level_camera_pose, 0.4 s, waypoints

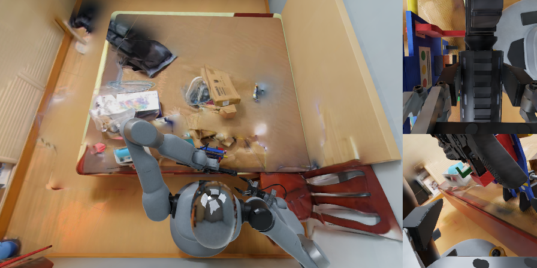R 262 1227 61, -86 12 49, 48 50 72, 98. L 74 1145 147, 29 96 -4, -21 2 -98, 45. Camera 1454, 1 95 32, 100 -1 0
R565807265414512549548550572098 L519786287529596496479502402045

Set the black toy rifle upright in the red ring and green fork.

L519788287530595496479502402000
